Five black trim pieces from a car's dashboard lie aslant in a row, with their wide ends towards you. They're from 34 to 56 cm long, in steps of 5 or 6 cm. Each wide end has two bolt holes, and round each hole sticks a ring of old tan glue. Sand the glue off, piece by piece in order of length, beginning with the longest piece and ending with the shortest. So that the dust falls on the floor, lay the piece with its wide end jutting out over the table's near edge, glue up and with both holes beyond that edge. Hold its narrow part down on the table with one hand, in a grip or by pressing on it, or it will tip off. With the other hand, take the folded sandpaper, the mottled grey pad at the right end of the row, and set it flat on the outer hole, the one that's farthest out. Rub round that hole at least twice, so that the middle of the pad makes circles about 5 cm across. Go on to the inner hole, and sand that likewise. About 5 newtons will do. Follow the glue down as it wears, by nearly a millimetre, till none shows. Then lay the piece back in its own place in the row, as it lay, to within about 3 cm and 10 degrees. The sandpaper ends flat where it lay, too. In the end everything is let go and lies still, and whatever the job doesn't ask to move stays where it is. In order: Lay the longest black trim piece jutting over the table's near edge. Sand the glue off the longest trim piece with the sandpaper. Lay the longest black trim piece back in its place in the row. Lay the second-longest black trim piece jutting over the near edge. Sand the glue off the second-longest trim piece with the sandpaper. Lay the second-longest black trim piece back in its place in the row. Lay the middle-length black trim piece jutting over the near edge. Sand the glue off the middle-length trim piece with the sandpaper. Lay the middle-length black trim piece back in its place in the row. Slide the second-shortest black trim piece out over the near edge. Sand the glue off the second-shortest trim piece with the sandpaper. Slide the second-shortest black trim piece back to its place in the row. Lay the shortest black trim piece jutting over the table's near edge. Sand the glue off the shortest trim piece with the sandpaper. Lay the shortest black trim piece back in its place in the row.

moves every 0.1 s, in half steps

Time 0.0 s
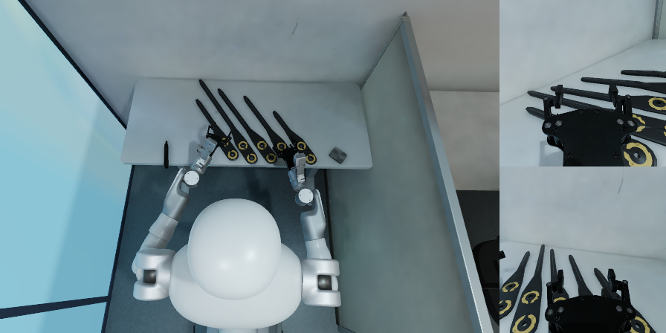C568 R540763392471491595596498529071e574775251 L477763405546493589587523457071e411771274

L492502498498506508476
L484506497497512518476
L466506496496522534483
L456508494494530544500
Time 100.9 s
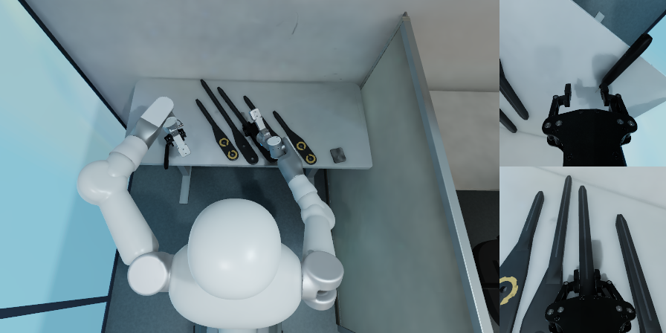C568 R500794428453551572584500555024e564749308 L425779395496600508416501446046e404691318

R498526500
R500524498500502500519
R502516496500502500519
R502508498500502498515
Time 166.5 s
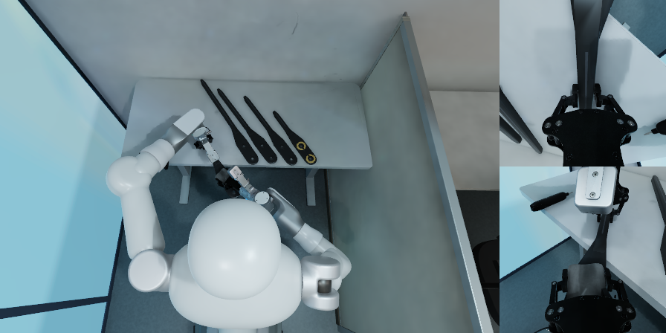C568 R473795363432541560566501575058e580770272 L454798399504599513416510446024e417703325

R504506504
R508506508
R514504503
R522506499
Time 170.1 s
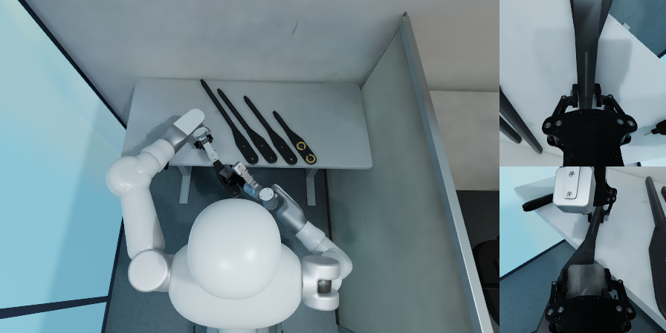C568 R478795367431540561566500575057e581769272 L455798399504599513416510446024e417703325

R510506451
R496504450
R474504457
R460504466
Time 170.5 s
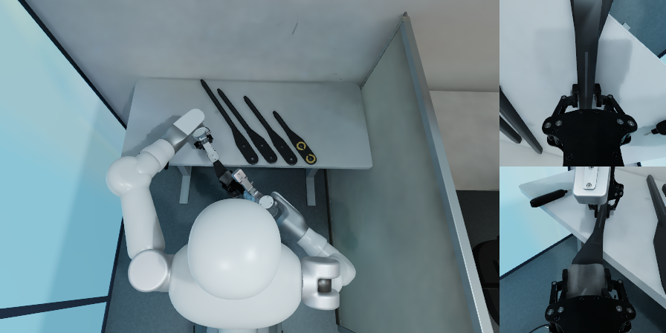C568 R477795359432541562567499574057e582770267 L455798399504599513416510446024e417703325

R449502482
R448502498
R461502522
R474502535
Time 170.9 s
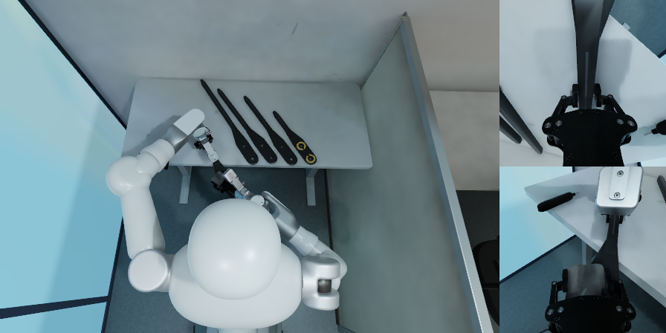C568 R468795360432541560566500575057e576772270 L455798399504599513416510446024e417703325

R494502544
R510502548
R532502541
R548504534e516494499
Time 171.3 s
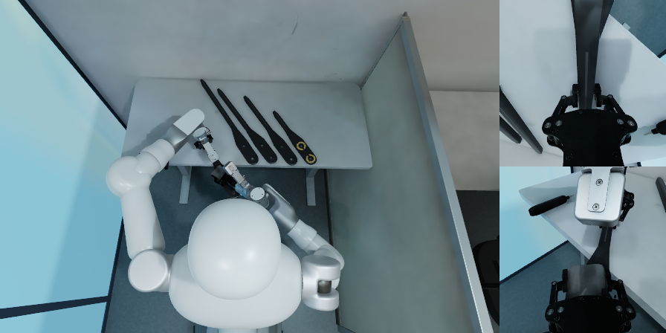C568 R470795367431541560566501576057e575771274 L455798399504599513416510446024e417703325

R555500513
R556496497
R534496492
R512498495
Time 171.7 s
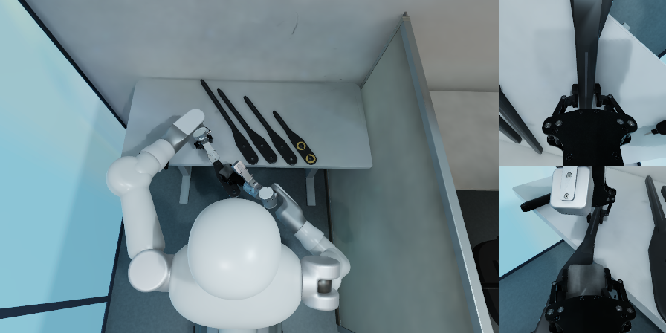C568 R477795368432541560566500575057e579770272 L455798399504599513416510446024e417703325

hold
hold
R502494498
R502492498
R502472500
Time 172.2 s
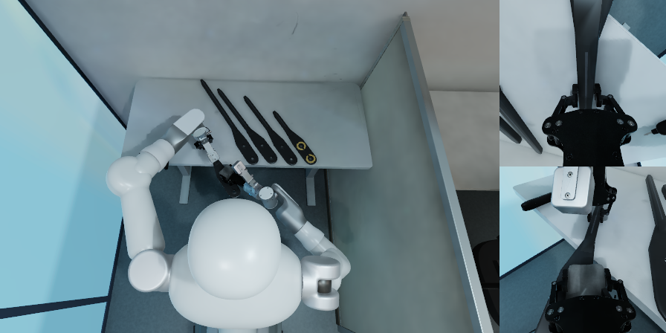C568 R478795367432542560566501575057e580770272 L455798399504599513416510446024e417703325

R502454502
R527452511504504502490
R551462516504508502490
R595482524502514500490 L498496504
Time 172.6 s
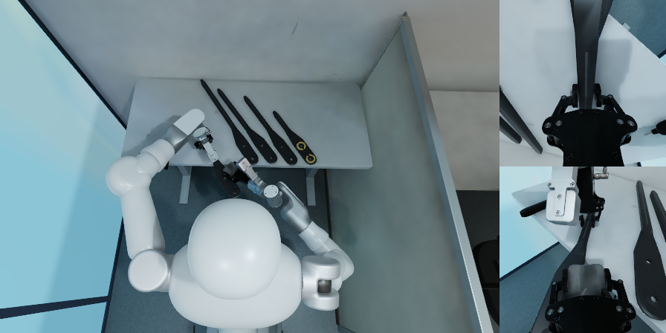C568 R485788369434541562569500573057e584768270 L455798399504599513416510447024e418703325

R623490528502516500490 L498490508
R640496531502518500490 L495490522
R639494527500518500490 L492492538
R639494527500518500490 L494496534
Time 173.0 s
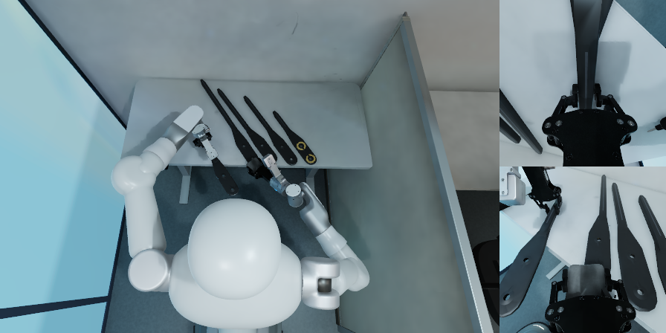C568 R512788374442542570577501563057e596763263 L453798402504599512416509447024e420705326

R642492529502518500490 L499500522
R642496529502518500490 L503498512502500498515
R644498529500520500490e532474466 L502496508502500498515
R644496529500520500490e527476471 L502492506502500500512
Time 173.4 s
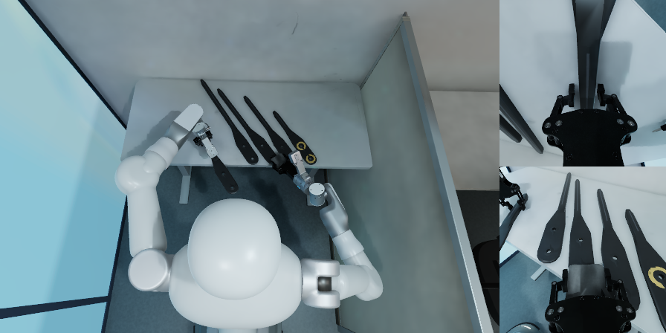C568 R537788379451542576584501554057e603757257 L453798404505599512416510447035e422706326

R642494529502518500490 L498490504
R644496529502518498490 L504490498508498502500
R643496527500518498490 L508490494516496503500
R644496529500518500490 L517488477530494507500
